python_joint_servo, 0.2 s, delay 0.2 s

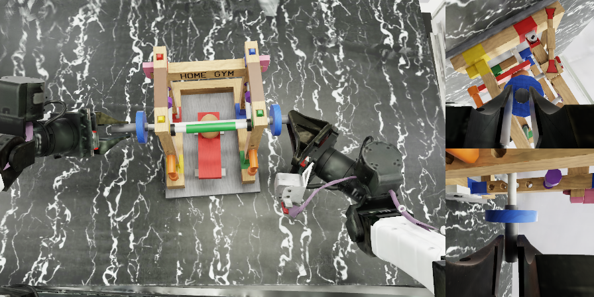R joints 11 88 22 51 -42 -88, 359 -153 138, 59 79 -19, 28 2 96, 16. L joints -7 81 49 -23 23 -103, 333 165 136, 46 -45 -76, 87 9 48, 16. Camera 61 -27 803, 34 0 -94, 4 -100 2
right.servo_j([0.185, 1.541, 0.380, 0.892, -0.740, -1.541])
right.gripper.move(0.016)
left.servo_j([-0.115, 1.422, 0.860, -0.407, 0.406, -1.796])
left.gripper.move(0.016)

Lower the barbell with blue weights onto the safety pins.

right.servo_j([0.184, 1.551, 0.385, 0.919, -0.731, -1.543])
right.gripper.move(0.000)
left.servo_j([-0.115, 1.420, 0.864, -0.389, 0.403, -1.794])
left.gripper.move(0.001)
